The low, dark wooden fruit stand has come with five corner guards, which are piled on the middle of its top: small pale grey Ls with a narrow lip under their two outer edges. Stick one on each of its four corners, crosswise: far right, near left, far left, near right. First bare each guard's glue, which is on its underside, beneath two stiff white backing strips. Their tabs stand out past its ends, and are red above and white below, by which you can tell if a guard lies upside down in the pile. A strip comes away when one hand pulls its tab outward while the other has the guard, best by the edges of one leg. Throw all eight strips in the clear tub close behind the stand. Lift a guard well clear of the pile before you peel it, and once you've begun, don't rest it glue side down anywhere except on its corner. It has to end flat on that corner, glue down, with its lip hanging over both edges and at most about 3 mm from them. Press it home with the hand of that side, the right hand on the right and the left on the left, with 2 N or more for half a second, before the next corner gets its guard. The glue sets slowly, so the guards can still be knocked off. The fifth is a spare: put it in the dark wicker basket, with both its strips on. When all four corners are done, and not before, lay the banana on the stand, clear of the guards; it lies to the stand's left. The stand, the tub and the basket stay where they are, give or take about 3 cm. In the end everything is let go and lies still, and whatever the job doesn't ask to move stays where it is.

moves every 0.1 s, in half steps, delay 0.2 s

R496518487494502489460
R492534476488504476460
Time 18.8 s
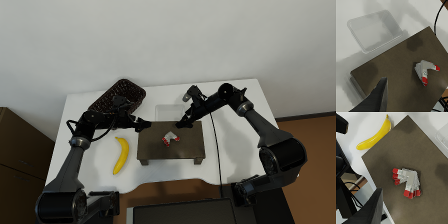C559 R509672346432574496541541581100 L471671348567566532571455446100

R487560461484514452460
R486576453485522436478
R483572460498530431491
R483562473512534433500
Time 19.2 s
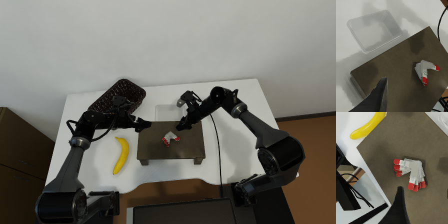C559 R507679340446584492550539577049 L471671348567566532571455446100

R483538491523530453500
R486520501526526470500
R490506508517516487500
R494500509509508495500
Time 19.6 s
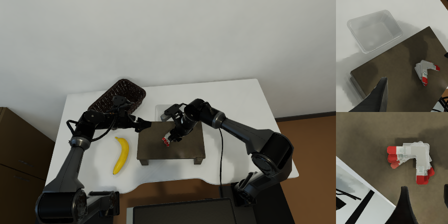C559 R504690334479598502571514569044 L471671348567566532571455446100

R497496508506502499500
R497496508
R497496508
R495496505
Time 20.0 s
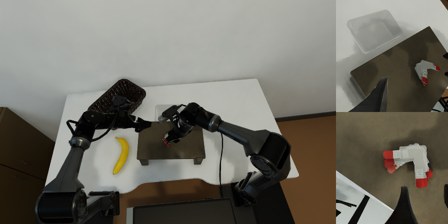C559 R503691334483598507574508566044 L471671348567566532571455446100

R495496503
hold
hold
hold
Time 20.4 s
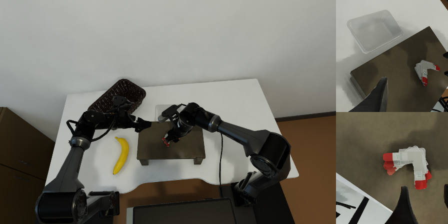C559 R503690335483598508574507566044 L471671348567566532571455446100

hold
R494510509500500500480
R489520516498500500480
R486534522498500502490
R484542524
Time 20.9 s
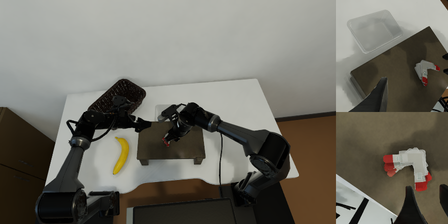C559 R502691336483598509574507566029 L471671348567566532571455446100

R491534519
R497526508
R502514500
R505510497
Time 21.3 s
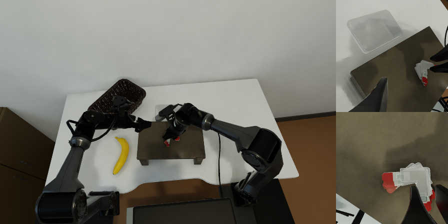C559 R499696339483598509574507567024 L471671348567566532571455446100

R507508495
R507508495
R507508495
R505506497
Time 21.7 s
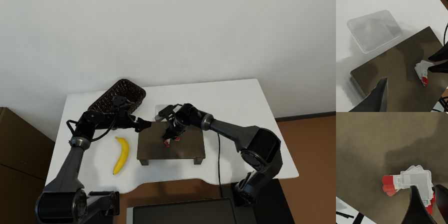C559 R499697339482598509574507567024 L471671348567566532571455446100

R504502499
hold
hold
hold
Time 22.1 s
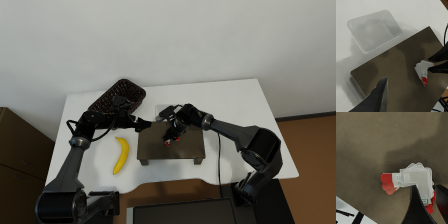C559 R500698339482598508574508567024 L471671348567566532571455446100

hold
R500500500500502500484
R500500500500502500484
R500500500500502500494
R500498500500500500494
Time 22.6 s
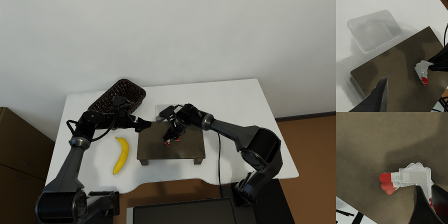C559 R500698339482598508574508566014 L471671348567566532571455446100

R500492500500500500494 L505500509491492494460
R500486500 L509498518480484488460
R500478500 L517496540459466477460
R500468500 L527494556447454468463
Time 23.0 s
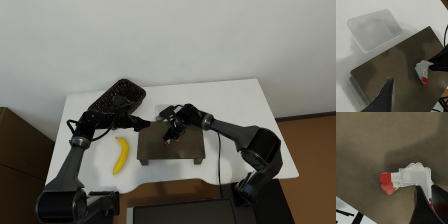C559 R500698339483598508574508566014 L471671348568567532571453448076

R494466497492500513490 L532496562435446464476
R491466494483500525490 L535500567431442463491
R474462508471500552490 L537502567431440463500
R462460522460502574490 L539506568431440465500
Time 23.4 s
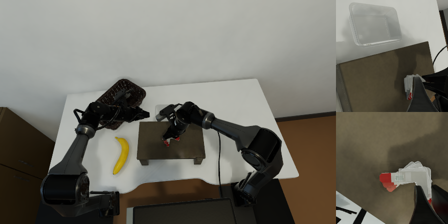C559 R500695339480598505575512565014 L474673356570565528570430485030

R460470564466512589490 L541510568431440467500
R462484601471522592490 L543514569431438467500
R486508634483534582490 L543520567428438469500
R508522650491542572490 L543522565428438469500
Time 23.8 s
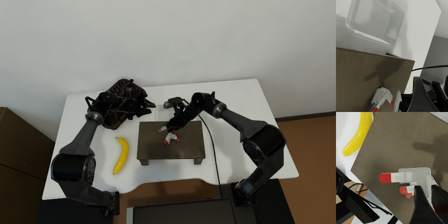C559 R495690346443581489565553554014 L479678366573563526552424538030

R532540650498546557490 L546526561430438471500
R548554643500548545490 L546530559430438471500
R546550608501540531490 L549534555430438473500
R541542580502530521490 L549536553430440473500
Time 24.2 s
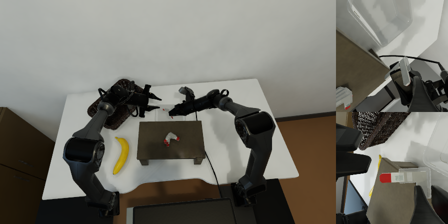C559 R499695371416553504551579534014 L486685375574563525521444580030

R521520542502516513490 L541528542443450480500
R507506517503506507490 L533520530456460484500
R499498504 L521504518477478490500
R496496499 L512494510493488495500
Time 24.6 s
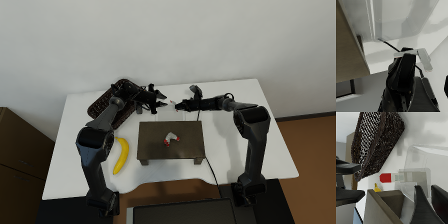C559 R506702384413545519548584525014 L493693381573564524487479597030

R496496497 L507488507
R496498497 L505488505
R496498497 L505488505
R496498497 L506488503
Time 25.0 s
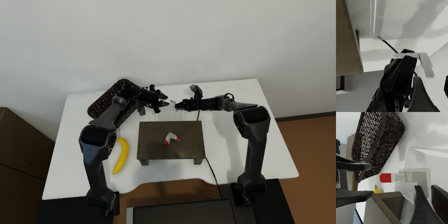C559 R506702385412544520548584525014 L495694382572565524481486597030

R497498495 L504488503
R499498496 L504488503
R498498498 L502490502
L502492502
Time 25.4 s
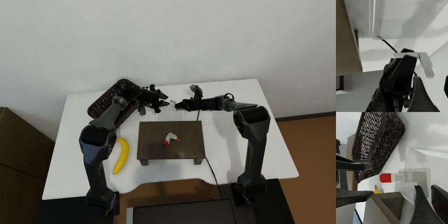C559 R506702385412544520548584526014 L495694382572564525480485597030

L500494500
L500496500
hold
hold
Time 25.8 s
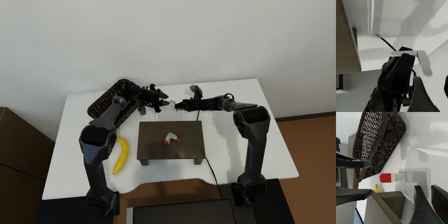C559 R506702384412543519547584526014 L496693382573564525480485597030

L508504503
L515510507498500498500
L525520510
L530534511494500497500
L525538510494500499500
L517534507
L507524505
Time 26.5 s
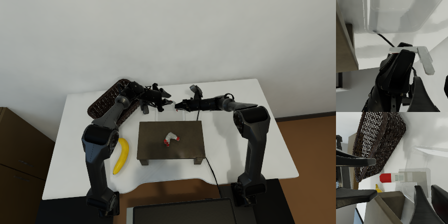C559 R506702384412543519547584526014 L500694384574562525480485597030

L503518505
L502516502
L500516502
L500516500496500499470
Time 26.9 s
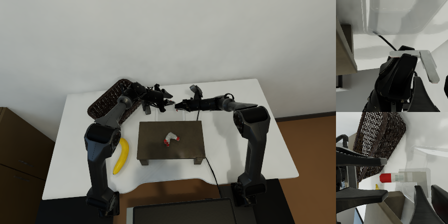C559 R506702384412543519547584526014 L501696384574562525479485597030

L500516500496500501470
L500514500498500502485
L498512500498500502491
L496504499498500502491
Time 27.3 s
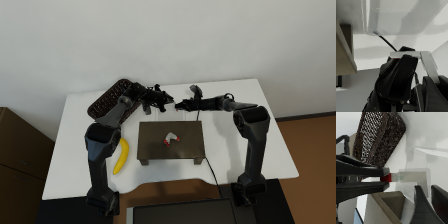C559 R506702384412543519547584526014 L501696384574562525479486597009

L492496497498500500491
L485484493
L479472490
L472460487
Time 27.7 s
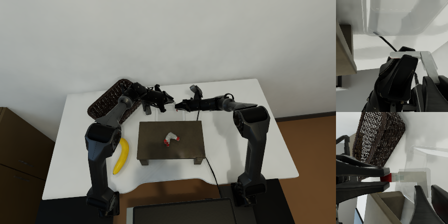C559 R506702384412543519547584525014 L501697384574562525479486597009

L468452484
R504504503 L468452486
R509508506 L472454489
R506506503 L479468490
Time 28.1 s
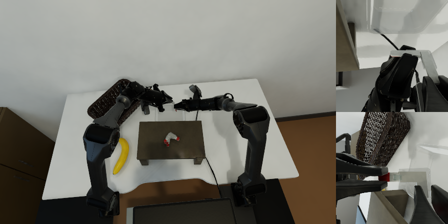C559 R504701384411542518545585527014 L499694383574563524479488597009

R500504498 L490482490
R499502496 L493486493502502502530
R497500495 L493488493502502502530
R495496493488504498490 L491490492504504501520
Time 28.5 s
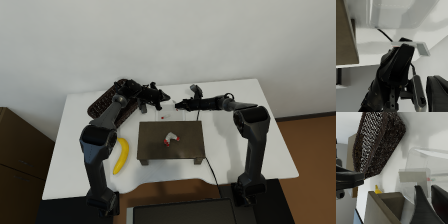C559 R506702385412543520547584526014 L497690383574562525478488597005

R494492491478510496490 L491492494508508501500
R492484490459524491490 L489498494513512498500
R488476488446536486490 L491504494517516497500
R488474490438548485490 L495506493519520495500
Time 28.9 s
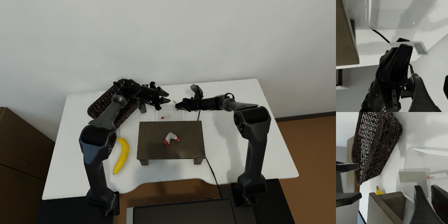C559 R506702385414546520550585517014 L496690383574562525480485597029

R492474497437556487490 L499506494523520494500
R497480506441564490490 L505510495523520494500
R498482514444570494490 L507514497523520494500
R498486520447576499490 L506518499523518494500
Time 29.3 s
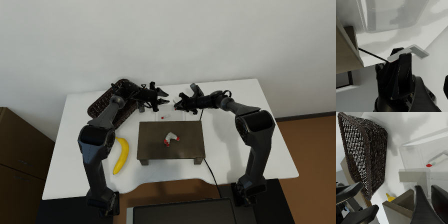C559 R506700383424561523555579473014 L496691383578557524490474596029

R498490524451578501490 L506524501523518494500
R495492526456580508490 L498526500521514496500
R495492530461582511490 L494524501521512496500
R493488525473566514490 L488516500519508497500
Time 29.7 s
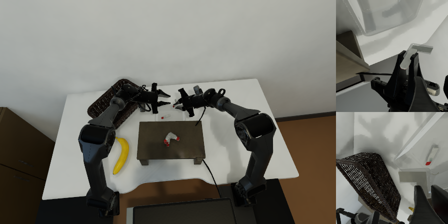C559 R506700385437571531536562430014 L498692383583551522500462592029

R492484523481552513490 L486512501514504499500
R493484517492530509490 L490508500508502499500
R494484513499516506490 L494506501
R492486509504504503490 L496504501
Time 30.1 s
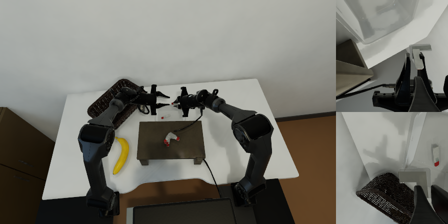C559 R507701387446575539504548413014 L497694383585548523503453588029

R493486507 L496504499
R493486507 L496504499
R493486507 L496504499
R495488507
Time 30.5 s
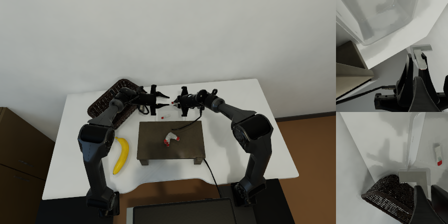C559 R507701388447575540500547412014 L496695383585548523504452587029

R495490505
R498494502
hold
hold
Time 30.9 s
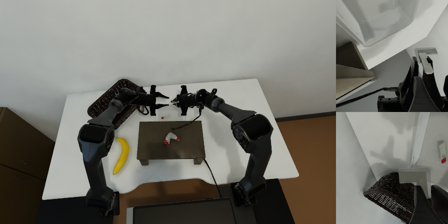C559 R506700389446574541500549413014 L496695383585548523503452588029

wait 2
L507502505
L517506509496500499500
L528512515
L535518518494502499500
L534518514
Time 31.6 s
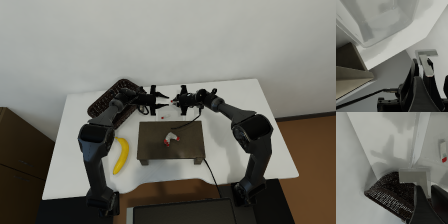C559 R506699389446573542500549413014 L496696384585548523503452588029

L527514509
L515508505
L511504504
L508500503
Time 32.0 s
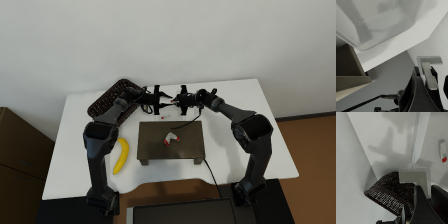C559 R506699389446573542500549413014 L500699386585548522503454589029

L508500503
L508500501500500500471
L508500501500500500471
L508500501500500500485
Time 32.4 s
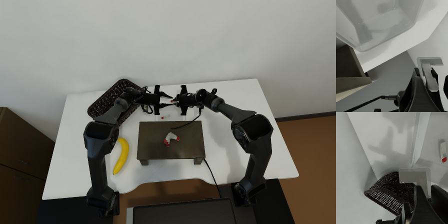C559 R506699389446573542500549413014 L500699386585548522503454589022

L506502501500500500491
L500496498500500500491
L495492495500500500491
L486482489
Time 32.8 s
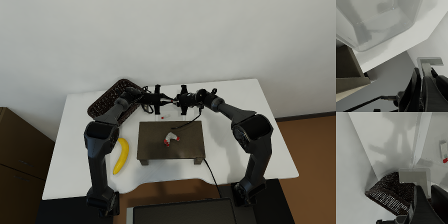C559 R506699389447573542499550413014 L501699386585548522503454589009

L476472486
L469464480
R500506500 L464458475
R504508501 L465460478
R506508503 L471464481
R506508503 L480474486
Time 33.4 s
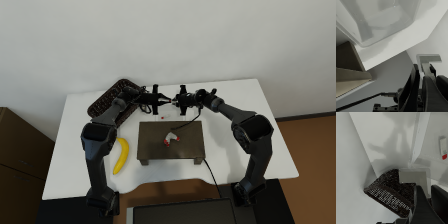C559 R505698388446573542500550413014 L498696384585549522503455589009

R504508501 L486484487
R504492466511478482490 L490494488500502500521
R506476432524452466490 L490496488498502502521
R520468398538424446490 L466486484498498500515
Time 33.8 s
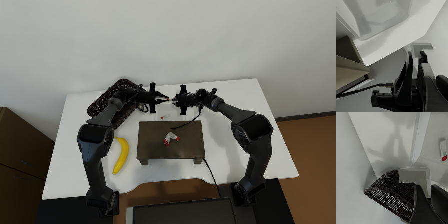C559 R506699388446574542501550413014 L496692384585547523502454589012

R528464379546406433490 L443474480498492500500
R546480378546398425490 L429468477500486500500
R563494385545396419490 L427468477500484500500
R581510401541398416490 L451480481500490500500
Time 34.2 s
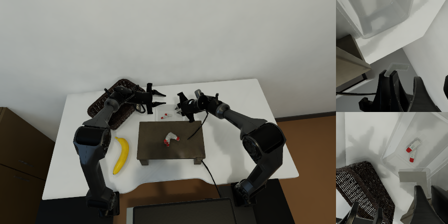C559 R509695372454582535548556433014 L491689382584547525499454589029

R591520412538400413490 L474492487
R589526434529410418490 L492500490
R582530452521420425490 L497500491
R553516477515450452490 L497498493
